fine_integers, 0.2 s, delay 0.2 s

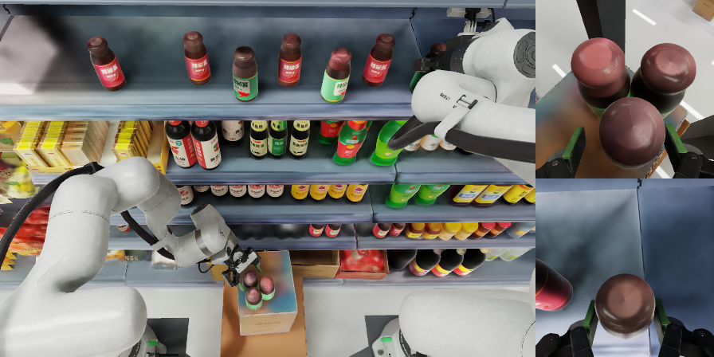R 573 -394 406, 71 1 -70, 0 -100 -1, 58. L 270 54 -327, -50 -50 -71, -72 69 1, 80. Camera -119 24 1025, 52 -2 -85, -1 -100 2
57306,-39449,40635,-28927,-20,-12081,5767,26985,5431,-32652,9388,-21955,3742,8015

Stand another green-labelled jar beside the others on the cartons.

57101,-39454,42191,-28958,-73,-12099,4039,28462,8136,-30181,9649,-22094,3709,8052
